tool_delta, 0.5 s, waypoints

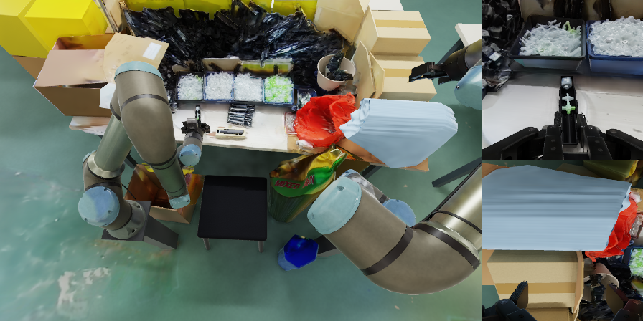R 554 548 542, 0 88 48, -100 -3 4, 88. L -217 955 675, -5 50 86, 100 1 6, 21. Camera 972, -1 90 44, 100 1 0

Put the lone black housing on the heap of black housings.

L530500482500500500480
